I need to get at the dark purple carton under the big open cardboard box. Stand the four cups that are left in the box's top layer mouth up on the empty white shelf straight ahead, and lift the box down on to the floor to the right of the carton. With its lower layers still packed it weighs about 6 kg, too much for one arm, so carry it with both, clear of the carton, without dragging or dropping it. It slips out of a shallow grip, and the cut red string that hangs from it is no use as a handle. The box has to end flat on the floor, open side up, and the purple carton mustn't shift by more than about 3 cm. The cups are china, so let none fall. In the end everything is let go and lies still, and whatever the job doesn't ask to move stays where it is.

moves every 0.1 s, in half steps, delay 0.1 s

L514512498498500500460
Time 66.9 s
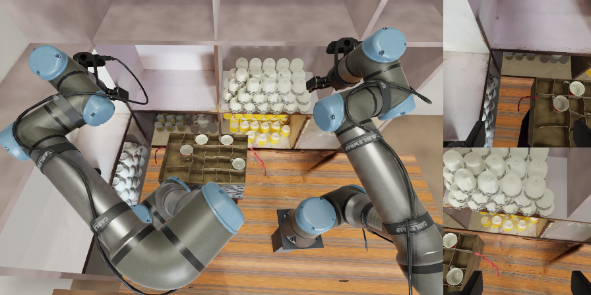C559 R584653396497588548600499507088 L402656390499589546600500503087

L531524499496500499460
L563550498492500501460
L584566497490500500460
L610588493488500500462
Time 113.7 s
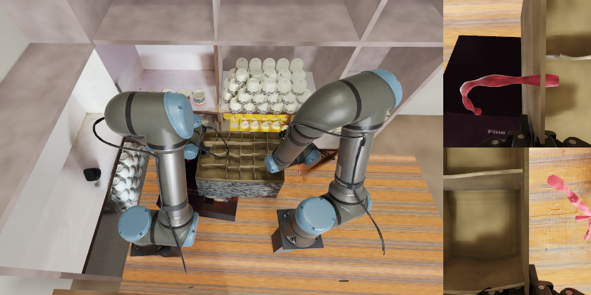C559 R575784392501600500599499488005 L463783401500600499600500492004

R518500503 L517498505
R520498503 L517498505
R519498505 L519498505
R519498505 L517498507
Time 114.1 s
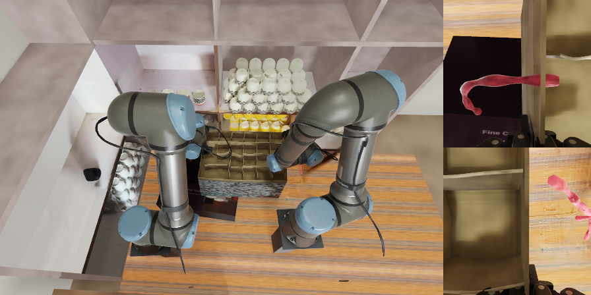C559 R578784391501600500599499488005 L467783401500600499600500492004

R519498505 L517498507
R520498503 L517498507
R520500503 L517500505
R520500503 L517498505
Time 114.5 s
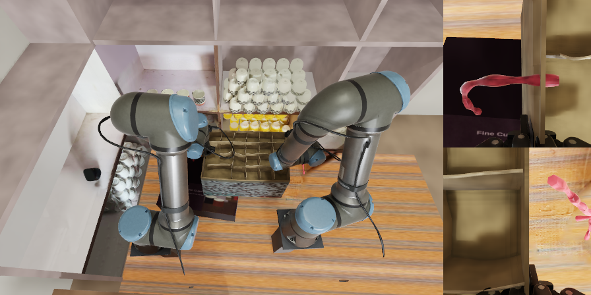C559 R582783392501600500599499488005 L470783401500600499600500492004

R519500505 L517498505
R519498505 L519498507
R520498503 L517498507
R520498503 L519498507
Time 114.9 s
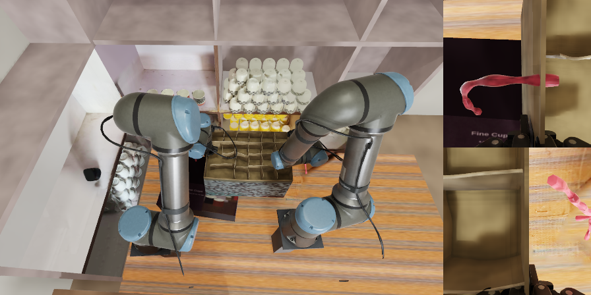C559 R585784392501600500599499488005 L473783401500600499600500492004

R520498503 L517498505
R519498505 L517498507
R512498504 L511498506
R511498506 L509498506
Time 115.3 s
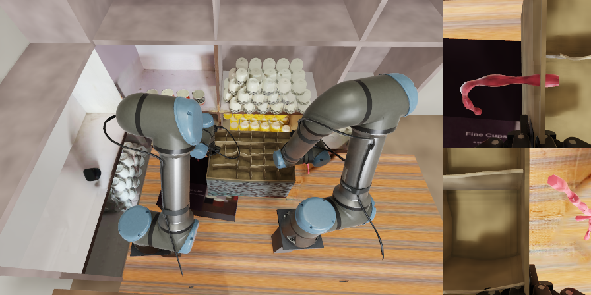C559 R588784392501600500599499488005 L477783401500600499600500492004

R512500504 L509498506
R514500504 L511498506
R512500504 L511498506
R512498504 L509498506
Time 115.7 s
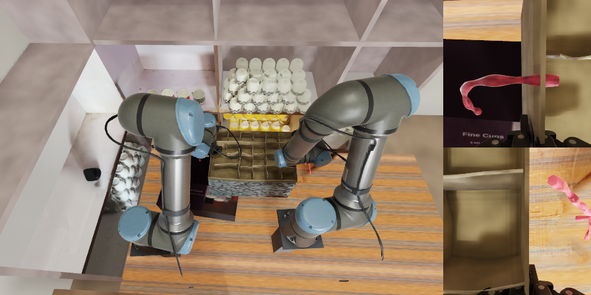C559 R591784392501600500599499488005 L479783402500600499600500492004

R512498504 L511498506
R510498504 L507498505
R509498506 L507498505
R507498505 L507498505
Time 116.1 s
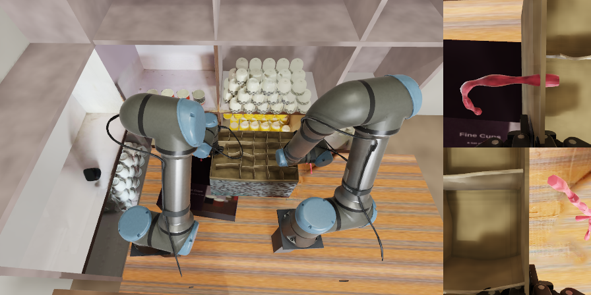C559 R592784392501600500599499488005 L481783401500600499600500492004

R510500504 L507498507
R508500503 L505498507
R506500503 L505498505
R505498505 L503498505
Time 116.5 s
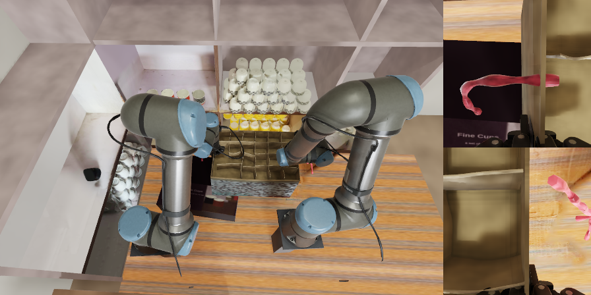C559 R593784392501600500599499488005 L482783402500600499600500492004

R505498505 L505498505
R507498505 L505498507
R508498503 L505498507
R506498503 L503498505
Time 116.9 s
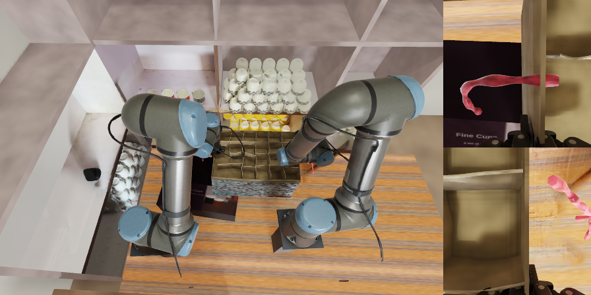C559 R594784392501600500599499488005 L483783402500600499600500492004

R506498503 L503498505
R506498503 L503498505
R508498503 L505498505
R503498505 L503498507
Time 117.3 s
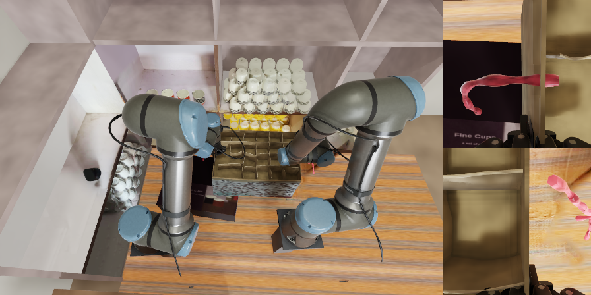C559 R595784392501600500599499488005 L484783401500600499600500492004

R503498505 L503498507
R503498505 L501498506
R503498505 L501498506
R503498505 L501498506
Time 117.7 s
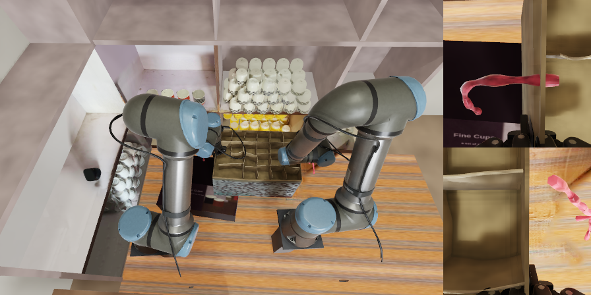C559 R596784392501600500599499488005 L484783402500600499600500492004

R501500504 L499498506
R501500504 L499498506
R501500504 L499498506
R501498504 L499498506
R501498504 L499498506
R501498504 L499498504
R501498504 L501498504
R503498505 L501498504
R505498505 L505498505
R507498505 L507498505
R509498506 L511498506
R509498506 L511498506
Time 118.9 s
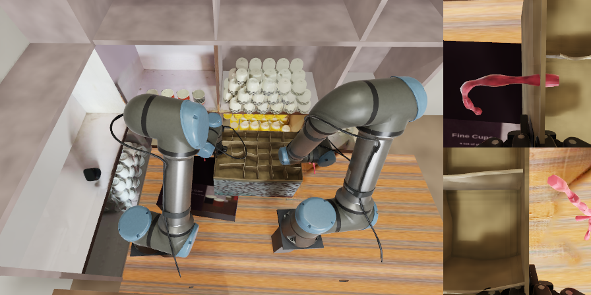C559 R597784392501600500599499488005 L485783402500600499600500492004

R514498504 L515498506
R514498504 L515498505
R517500505 L517498505
R515500505 L517498505
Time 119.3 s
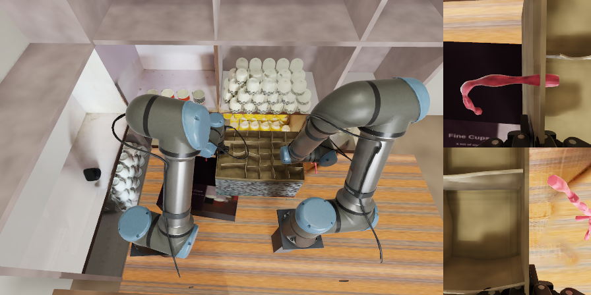C559 R599783392501600500599499488005 L488783402500600499600500492004

R517500505 L519498507
R518498503 L519498505
R519498505 L521496505
R520498503 L521496505
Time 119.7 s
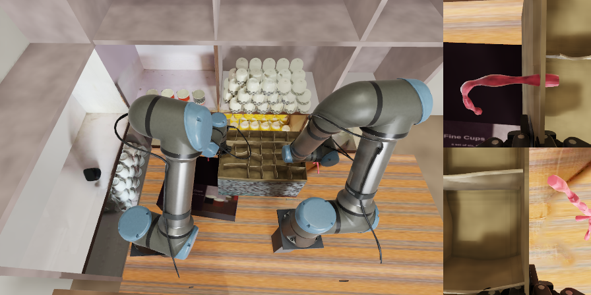C559 R603784392501600500599499488005 L491783402500600499600500492004

R519498505 L521498507
R519500505 L521498505
R519500505 L521498505
R519500505 L521496505
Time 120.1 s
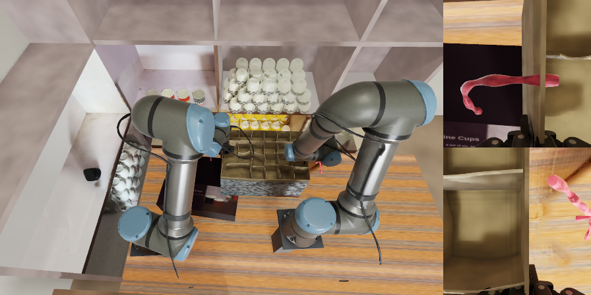C559 R606784392501600500599499488005 L495783402499600499600500492004

R520498503 L521498507
R519498505 L521498505
R519498505 L521498505
R519500505 L519498505
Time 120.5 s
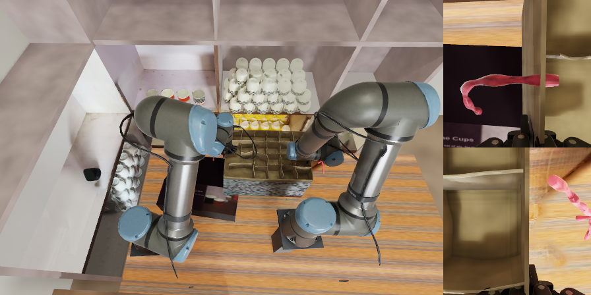C559 R610783392501600500599499488005 L498783402499600499600500492004

R520500503 L519498505
R520500503 L521498505
R519498505 L521496505
R519498505 L521496505
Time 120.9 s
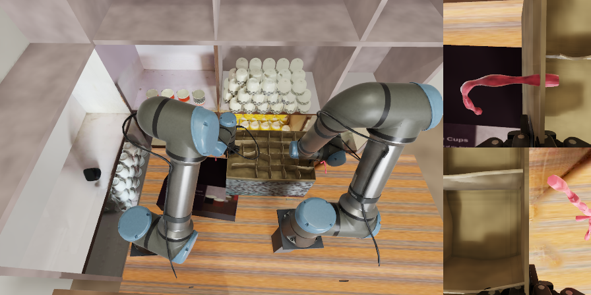C559 R613784392501600500599499488005 L502783402500600499600500492004

R519498505 L519496505
R519500505 L521498507
R519500505 L521498507
R520500503 L521498505
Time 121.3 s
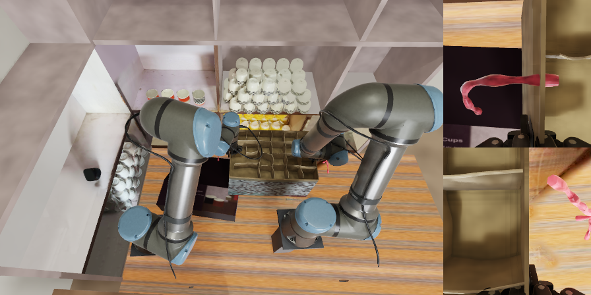C559 R617784392501600500599499488005 L505783402500600499600500492004

R520498503 L521496505
R520498503 L521498505
R519498505 L521498507
R519500505 L521498505
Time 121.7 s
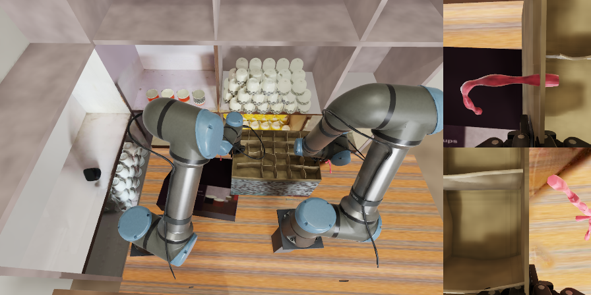C559 R620783392501600500599499488005 L509783402499600499600500492004

R519500505 L521496505
R519500505 L521496505
R520498503 L521496505
R520498503 L521498505
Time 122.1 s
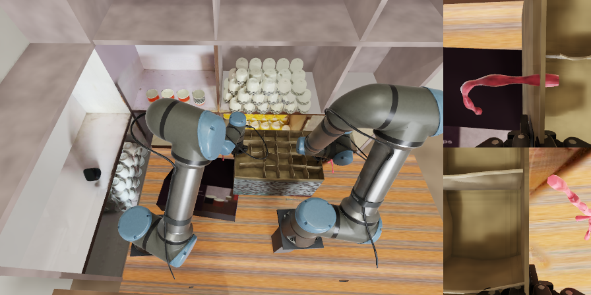C559 R624784393501600500599499488005 L512783402499600499600501492004

R522498503 L521498505
R521498505 L521498505
R521500505 L521496505
R519500505 L521496505
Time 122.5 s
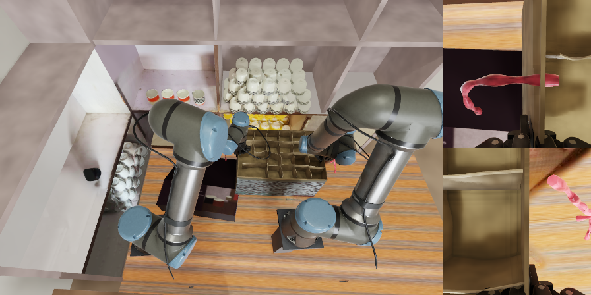C559 R627784393500600500599499488005 L516783402499600499600500492004

R519500505 L521496507
R519498505 L521496507
R519498505 L521496505
R522498503 L521498505
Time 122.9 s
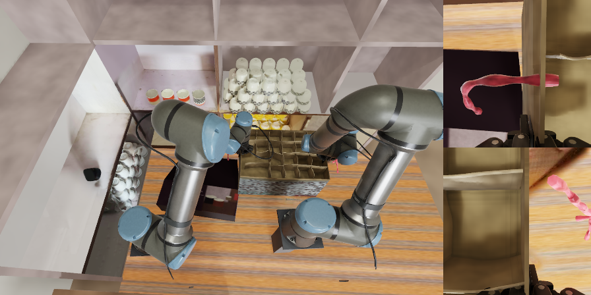C559 R630784393501600500599499488005 L519783402499600499600501492004

R522498503 L521498505
R521498505 L521498505
R514498504 L513496506
R512500504 L513496506
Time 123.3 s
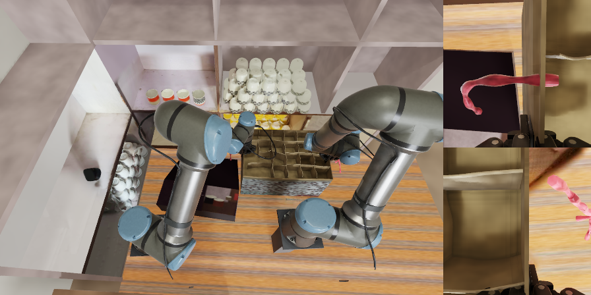C559 R634784393500600500599499488005 L522783402499600499600500492004

R512500504 L513496506
R514498504 L515496506
R514498504 L515496506
R514498504 L513496506
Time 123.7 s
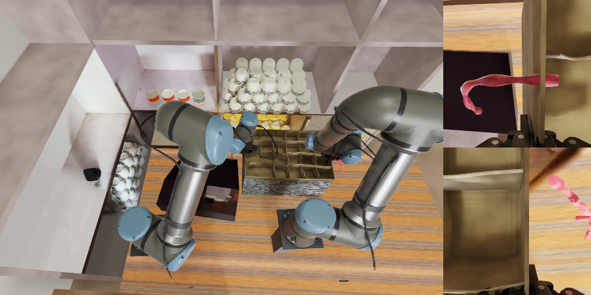C559 R636784393500600500599499488005 L524783402499600499600501492004

R513498506 L513496506
R509498506 L511498506
R510498504 L509498506
R510498504 L509498506
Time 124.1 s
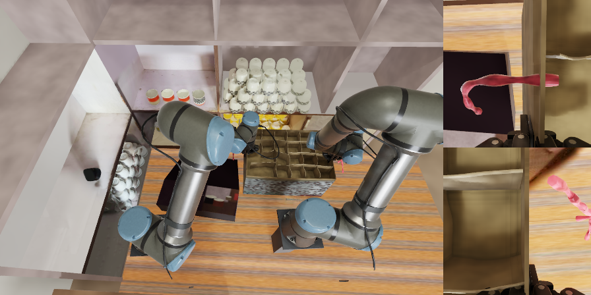C559 R638784393501600500599499488005 L526783403499600499600501492004

R510498504 L510496504
R509500506 L509496506
R507500505 L509496506
R507498505 L509496506
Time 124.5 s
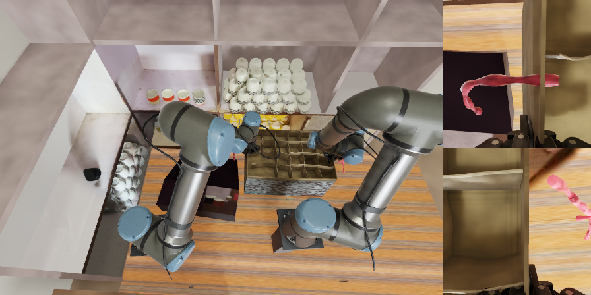C559 R639784393500600500599500488005 L527783402499600499600501492004

R508498503 L507496505
R508498503 L507496505
R507498505 L509496506
R507498505 L507496505
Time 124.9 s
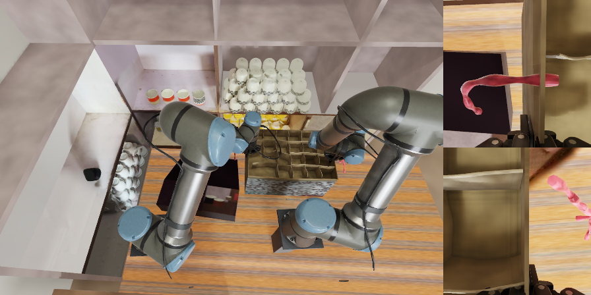C559 R640784393500600500599500488005 L528783403499600499600501492004

R507498505 L507496505
R506498503 L507496505
R507498505 L509496508
R505498505 L505498507
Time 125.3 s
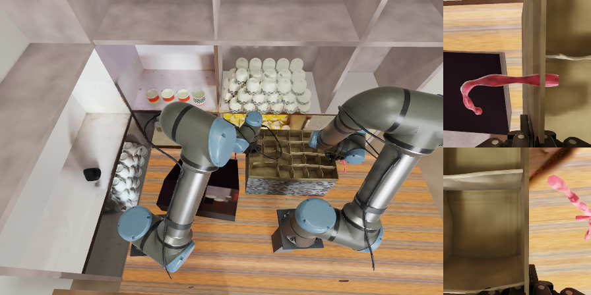C559 R641784393500600500599500488005 L529783402499600499600501492004

R505498505 L505496507
R504498503 L505496505
R506498503 L505496505
R503498505 L505496505
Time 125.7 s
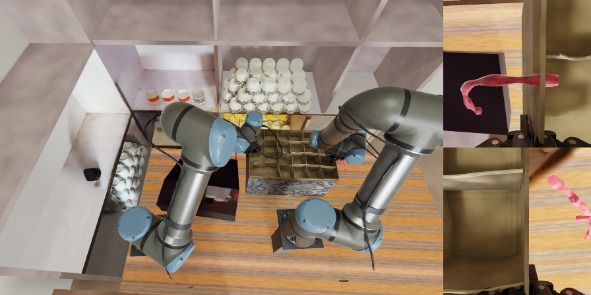C559 R641784393500600500599500488005 L530783403499600499600501492004

R503498505 L503496507
R501498504 L503496507
R501498504 L503496507
R501498504 L503496507
R501498504 L503496507
R501498504 L503496507
R503500505 L503498507
R505500505 L505498505
R507502505 L509500506
R509500506 L511500506
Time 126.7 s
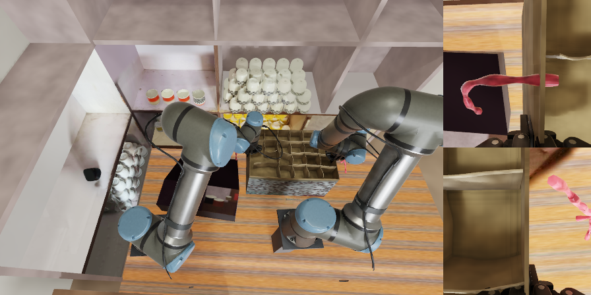C559 R642784393500600500599500488005 L530784402499600499600501492004

R511504506 L513502508
R513504506 L513500506
R515506506 L515502506
R515504505 L515502505
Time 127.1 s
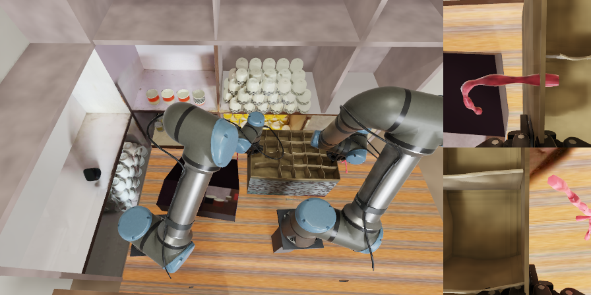C559 R643785393500600499599500488005 L532785403499600499600501492004

R515506506 L517506507
R515508505 L517506507
R517508507 L517508507
R515508505 L517506505
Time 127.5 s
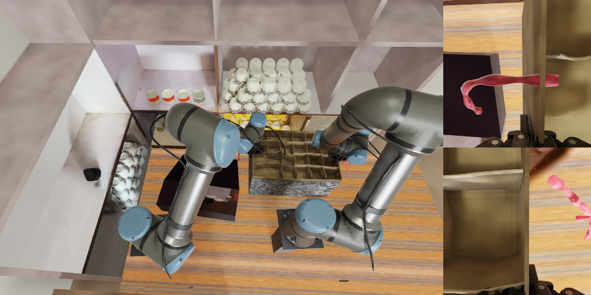C559 R646786393500600499599500488005 L534786403499600499600501492004

R515508506 L517506505
R515510506 L517506507
R517510507 L517508507
R517510507 L517508507
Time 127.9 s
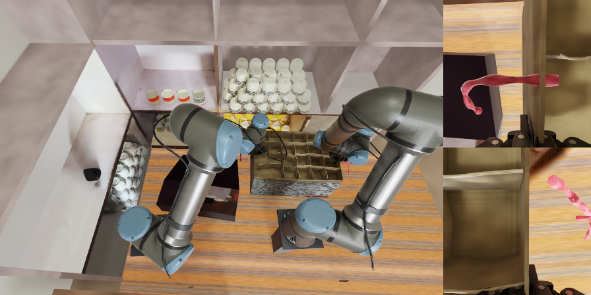C559 R648788393500600499599500488005 L537788403499600499600501492004

R515510505 L517508507
R515510506 L515506506
R515510506 L515508506
R515508506 L515508506
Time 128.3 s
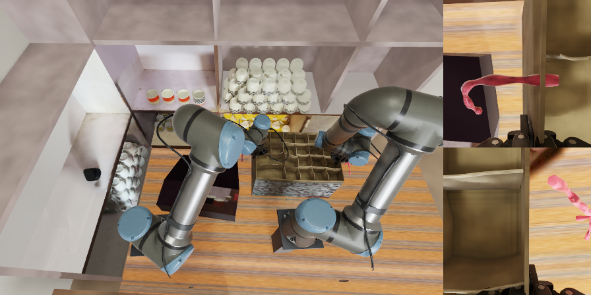C559 R651791393500600499599500488005 L539790403499600499600501492004

R513508506 L515508506
R512508504 L513506506
R511510506 L511506506
R511510506 L511506508
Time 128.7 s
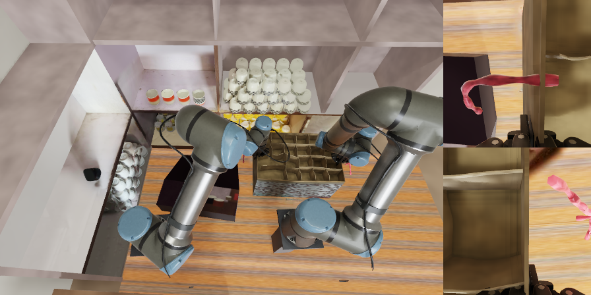C559 R652793393500600499599500488005 L541792403499600499600501492004

R509510506 L511508506
R509510506 L511508506
R507510505 L509508506
R507510505 L507506507
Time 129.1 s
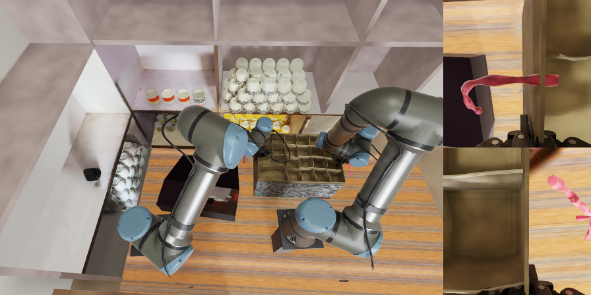C559 R654795393500600499599500488005 L542795403499600499600501492004

R505508505 L507506507
R505508505 L507506507
R505510505 L505508507
R503510505 L505508507
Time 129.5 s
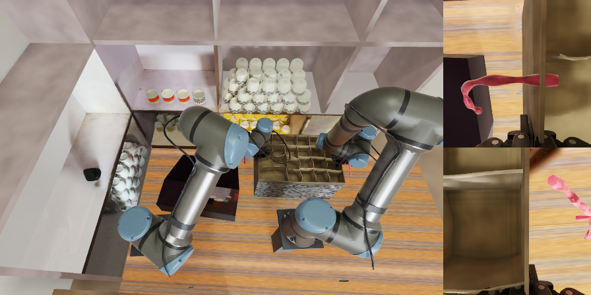C559 R654797393500600499599500488005 L543797403499600499600501492004

R503510507 L503508507
R503508507 L503508507
R503510507 L503508507
R503510505 L503508507
